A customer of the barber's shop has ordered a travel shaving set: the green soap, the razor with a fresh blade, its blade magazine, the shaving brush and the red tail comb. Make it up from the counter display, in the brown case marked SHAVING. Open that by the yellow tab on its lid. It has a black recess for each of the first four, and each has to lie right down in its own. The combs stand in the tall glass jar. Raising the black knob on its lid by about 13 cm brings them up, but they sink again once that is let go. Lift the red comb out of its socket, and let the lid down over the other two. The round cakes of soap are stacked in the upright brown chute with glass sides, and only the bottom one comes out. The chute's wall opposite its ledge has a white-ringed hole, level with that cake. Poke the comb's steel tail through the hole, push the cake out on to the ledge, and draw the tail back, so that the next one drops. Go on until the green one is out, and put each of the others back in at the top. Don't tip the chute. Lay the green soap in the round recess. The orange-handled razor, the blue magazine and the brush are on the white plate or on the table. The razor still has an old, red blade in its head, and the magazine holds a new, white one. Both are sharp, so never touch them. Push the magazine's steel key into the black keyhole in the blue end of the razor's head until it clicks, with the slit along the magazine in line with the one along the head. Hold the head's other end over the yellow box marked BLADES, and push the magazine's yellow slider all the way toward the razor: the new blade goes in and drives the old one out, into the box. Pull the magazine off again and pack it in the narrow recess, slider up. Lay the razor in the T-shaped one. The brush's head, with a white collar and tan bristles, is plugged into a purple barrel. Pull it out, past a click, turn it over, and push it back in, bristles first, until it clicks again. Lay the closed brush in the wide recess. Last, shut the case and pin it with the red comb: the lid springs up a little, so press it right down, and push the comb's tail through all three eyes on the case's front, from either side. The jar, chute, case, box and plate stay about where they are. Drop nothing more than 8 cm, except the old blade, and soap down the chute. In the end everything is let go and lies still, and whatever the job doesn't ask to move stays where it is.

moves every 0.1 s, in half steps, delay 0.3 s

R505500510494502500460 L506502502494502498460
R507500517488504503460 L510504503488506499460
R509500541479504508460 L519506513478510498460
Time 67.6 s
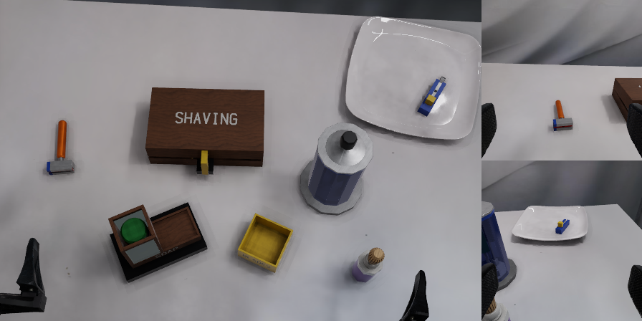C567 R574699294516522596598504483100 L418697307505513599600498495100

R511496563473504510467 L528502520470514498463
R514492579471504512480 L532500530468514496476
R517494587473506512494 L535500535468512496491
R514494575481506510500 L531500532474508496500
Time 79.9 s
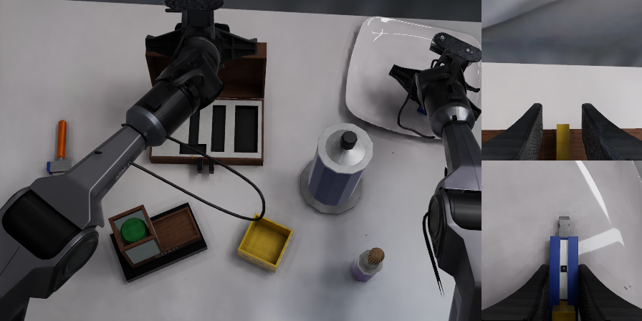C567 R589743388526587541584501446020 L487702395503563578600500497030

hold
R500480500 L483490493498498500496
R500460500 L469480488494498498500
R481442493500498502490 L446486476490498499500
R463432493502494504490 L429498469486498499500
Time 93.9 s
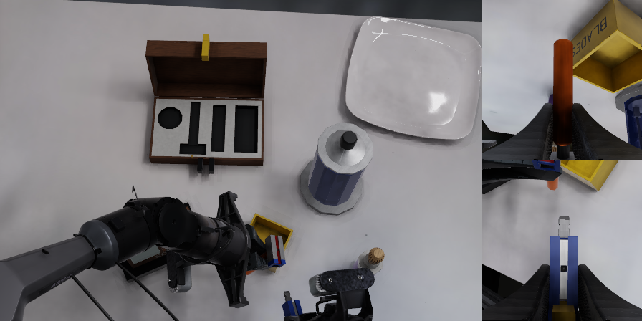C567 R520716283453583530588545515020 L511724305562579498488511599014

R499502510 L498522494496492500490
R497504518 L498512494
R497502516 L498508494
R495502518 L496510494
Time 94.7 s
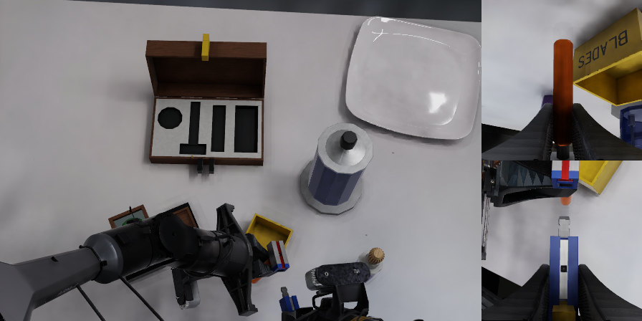C567 R519717285453583529588545515020 L512728304565576503479514597014

R496504520
R499502514
R501500510
R502500506
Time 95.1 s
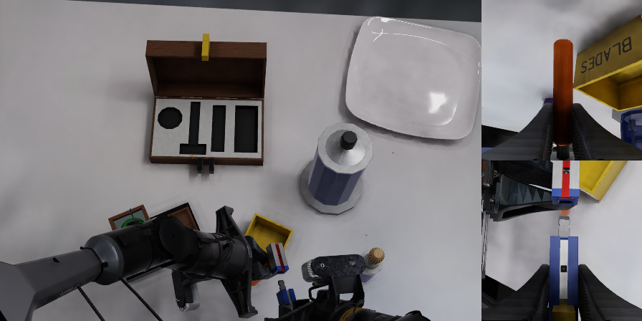C567 R518718287453583529588545514020 L512729304564577503479515597014

R502500504
hold
hold
hold
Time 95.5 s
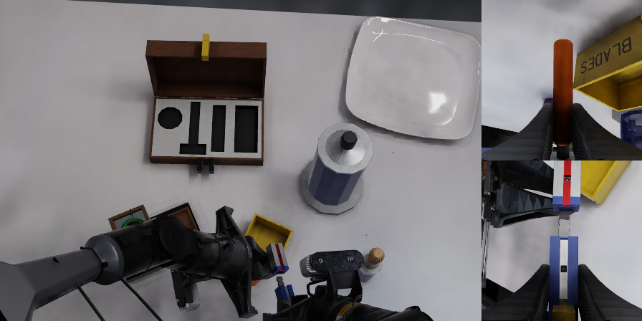C567 R517718288452583529588545514020 L512729304564577503479515597014

hold
hold
hold
R500498502498500498490
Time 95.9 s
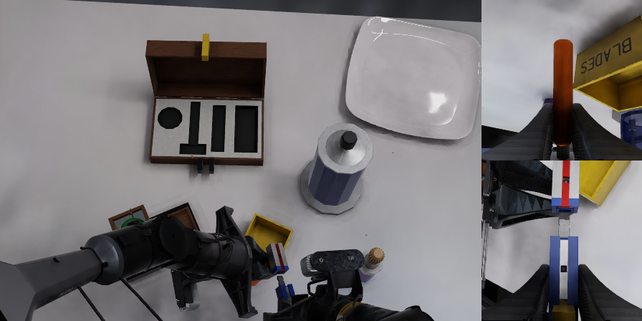C567 R518718289453583529588545514020 L512729304564577503479515597014

R500496504494500496490
R500498502494500496490
R502502500
R502504500
R502504500
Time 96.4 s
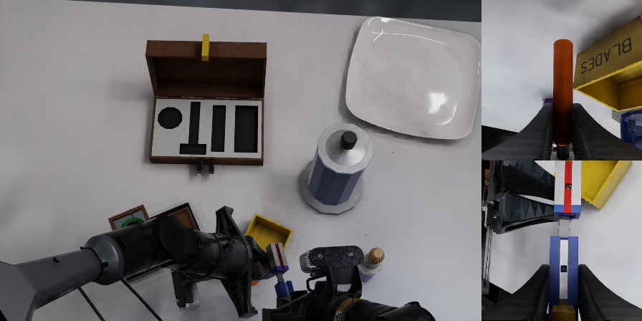C567 R517717290453583528588545514020 L512729304564577503479514597014

R502504500
hold
R502502502
hold
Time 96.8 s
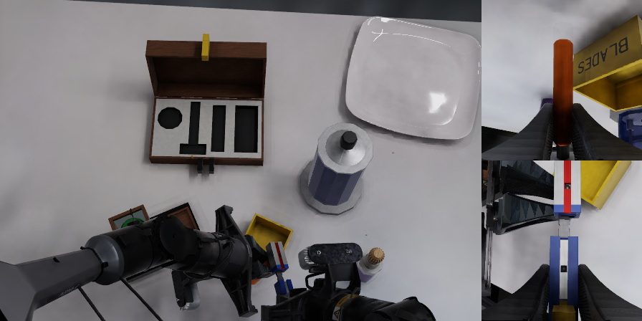C567 R517718290453584527588545513020 L512729304564577503478514597014

R500502502
hold
hold
hold
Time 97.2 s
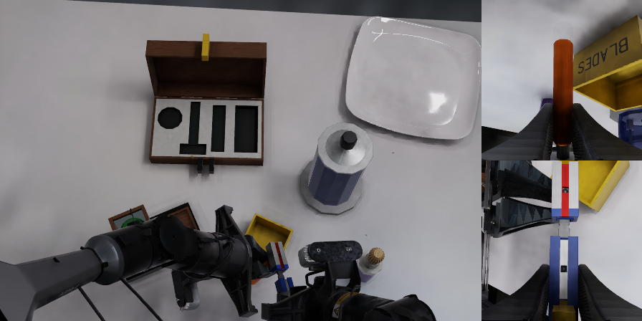C567 R517718291454584527589544513020 L512729304564577503478514597014

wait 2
R498502504
R497502508
R497502512
R497502514
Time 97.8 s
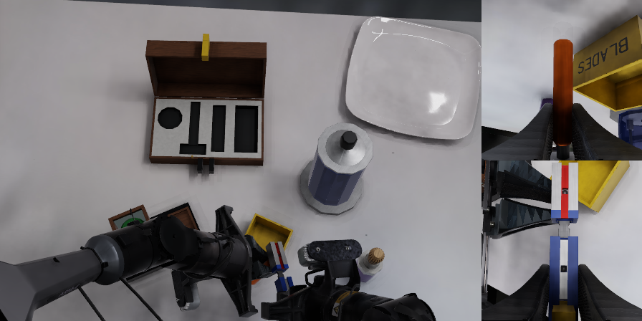C567 R517718291454585527589544513020 L512729304564577503478514597014

R495502516
R495502516
R497500512
R498500506
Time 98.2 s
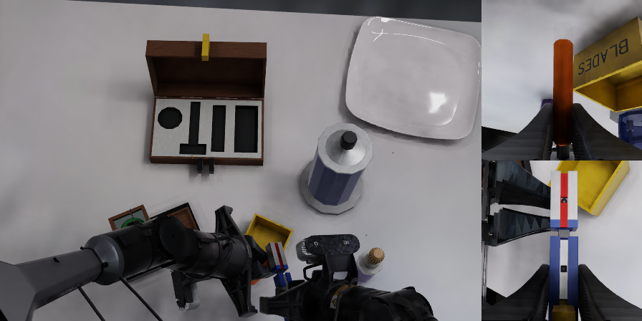C567 R517718293454585526589544513020 L512729304564577503478514597014

R498500504
R498500504
R498498500
R500498494
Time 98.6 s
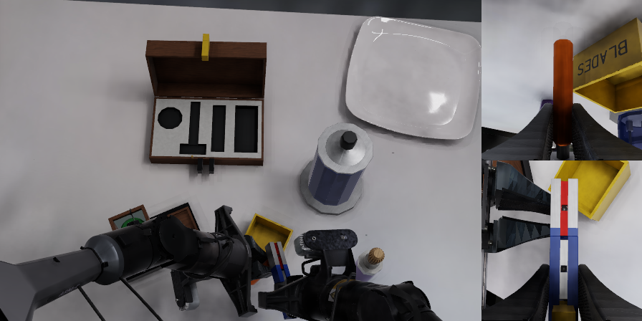C567 R517719295454585526589544513020 L512729304564577503478514597014

R500498494
hold
hold
hold
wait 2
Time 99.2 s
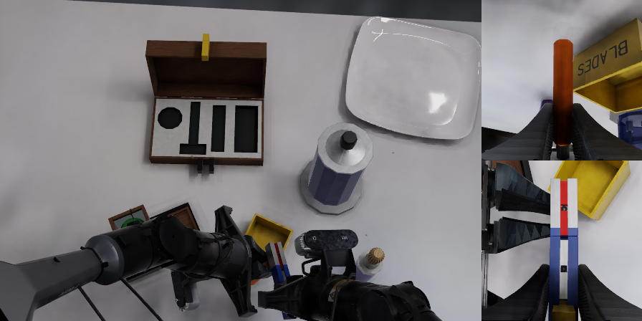C567 R517719294454585526589544512020 L512729304564577503478514597014

hold
L500498504
L498498504
L498498504
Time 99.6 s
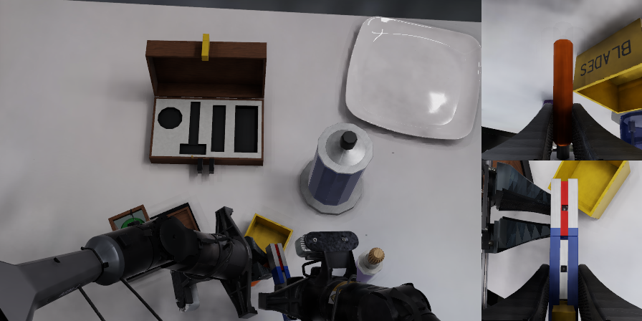C567 R517719294454585526589544512020 L512729304564577503479514597014

hold
R500500502502500500514
R500500502502500500513
R500500500500500500510
hold
R502504498
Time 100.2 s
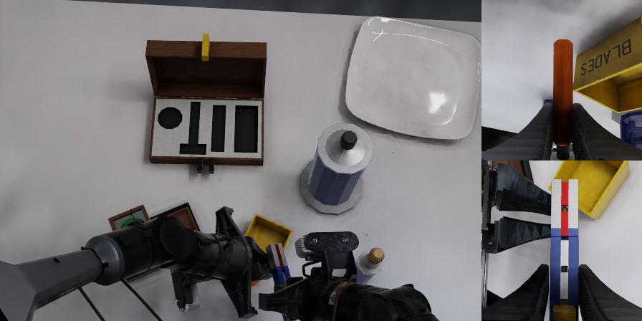C567 R517718294454584527589544513026 L512729304564577503479514597014

R502504498
R509490487494498500500
R516478477492496499500
R520474468486494499500
R518478469484494499500
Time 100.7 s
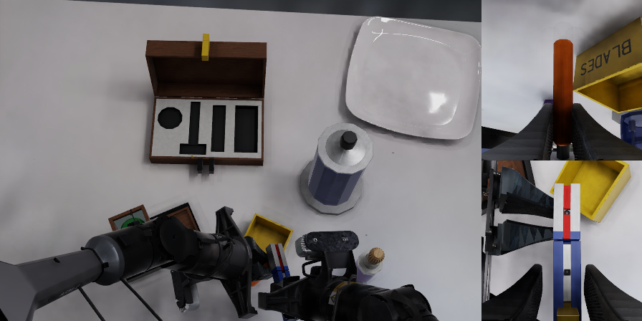C567 R517718294454584527589544513031 L512729304564577503479514597014

R514484469484494499500
R510486473488492499500
R506488479490494499500
R505490484492494499500
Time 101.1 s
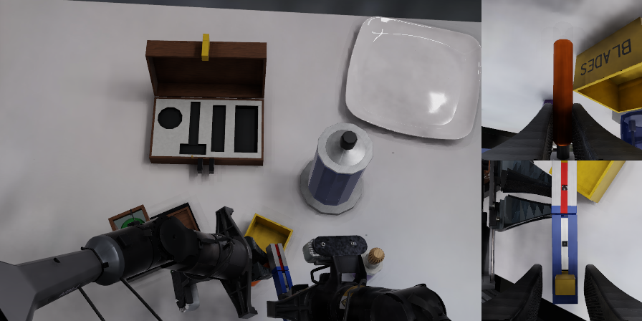C567 R519715289454586520589545512031 L512729304564577503479514597014

R505490486492496501500
R507488485492496501500
R507488485492496501500
R503490490494496500500
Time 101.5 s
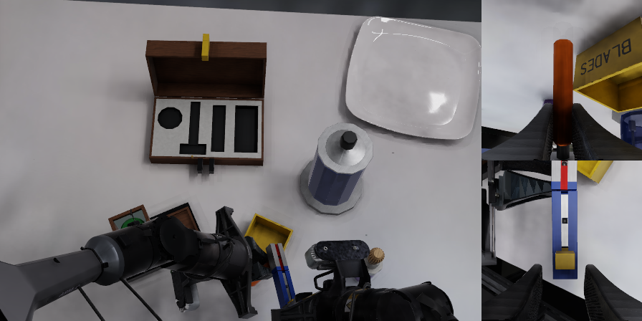C567 R520714285454588513589545512031 L512729304564577503479514597014

R500492494
R498494498
R498494500
R498494500
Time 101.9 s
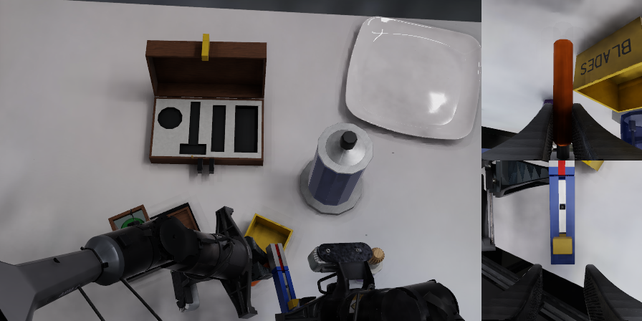C567 R522713283454589508589545512031 L512729304564577503479514597014

R498494500500500502469
R500496500500500502469
R500498502500500502484
hold
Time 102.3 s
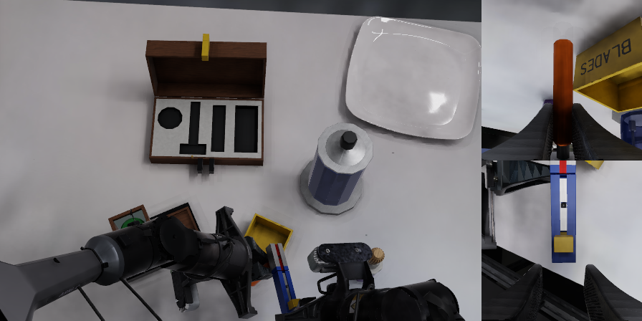C567 R522713283454589508589545512024 L512729304564577503479514597014

hold
hold
hold
hold
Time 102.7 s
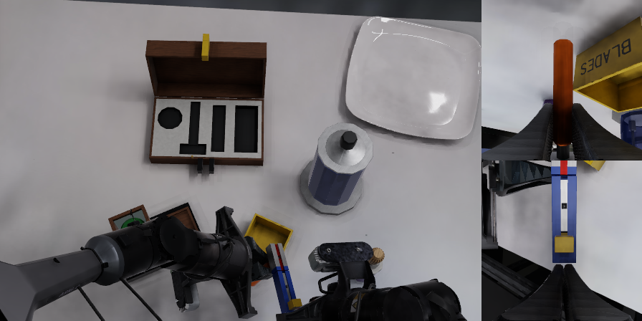C567 R522712283454588508588545513000 L512729304564577503479514597014

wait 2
R496508506
R493514515
R492514525
R492512533
R493506535
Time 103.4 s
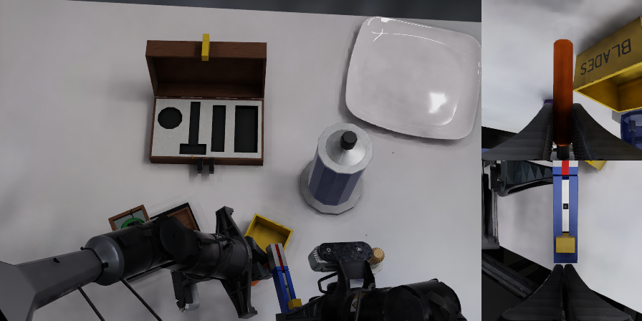C567 R521713283453588508588546513000 L512729304564577503479514597014

R493506537
R493504541
R493504543506502500500
R494502547506504500500 L503500492
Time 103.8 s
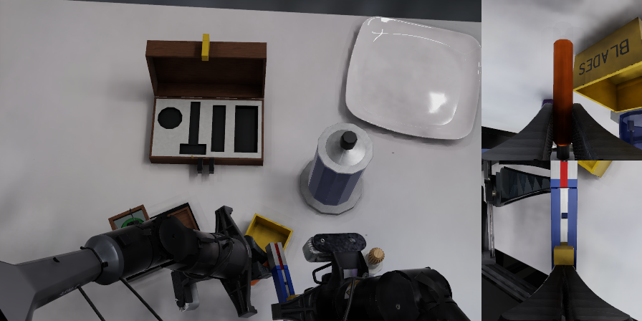C567 R520714286453588506588546513000 L512729304564577503478514597014

R493504545506504500500 L503500492
R493504543 L503500492
R493504543 L504500494
R494504533 L502500496
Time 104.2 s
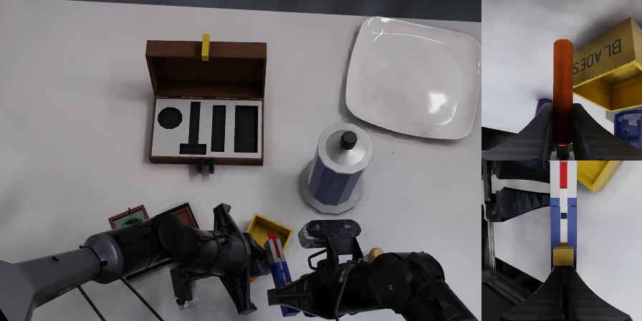C567 R519715291454588506588545513000 L512729305564577504477514596014

R498502522
R499502516
R499500512
R500498504
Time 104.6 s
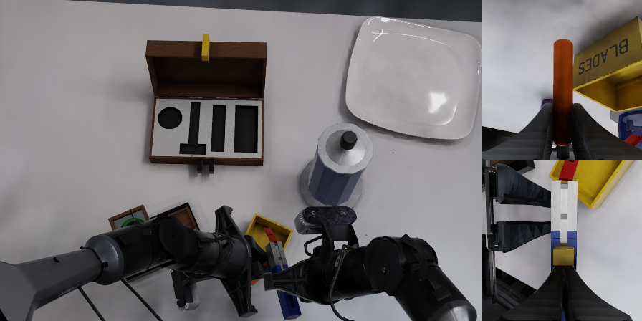C567 R518715296454588506588545513000 L512729304564577503478514597014

R504498498
R503496490
R505498484
R507500481
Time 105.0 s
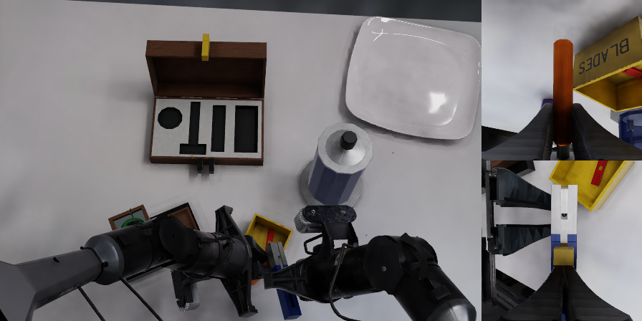C567 R518715296454588507588545513000 L512729304564577503478514597014

R507502483508504499536
R505504484518508501536
R505506488526512502524
R505506492528516502505
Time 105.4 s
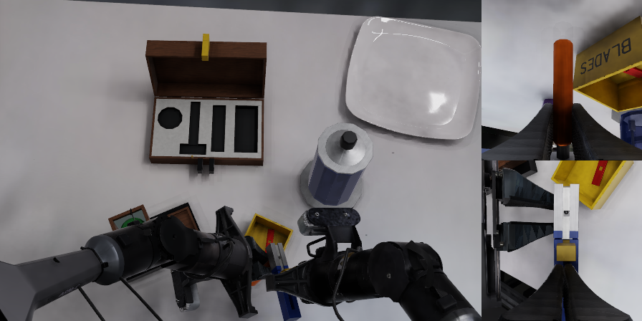C567 R518714295453588510588546512006 L512729304564577503479514597014

R506506496524514500500
R506504498520512500500
R504504498512506499500
R504504498508502499500
